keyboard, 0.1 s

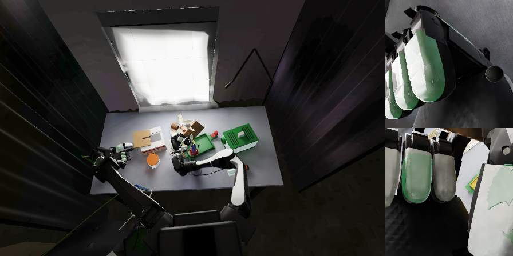R -43 1134 619, 75 40 53, 65 -29 -70, 7, tips 47 88 66, 47 55 69, 23 73 8, 36 71 -7, 49 71 -22. L -422 1186 564, 57 9 81, -13 99 -2, 42, tips 27 -107 77, 27 -37 80, 18 -73 13, 35 -70 1, 50 -70 -13. Camera 1280, -2 86 51, 100 2 0

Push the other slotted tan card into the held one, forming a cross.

R> x7 L> d1 f1 q1 l1 x3
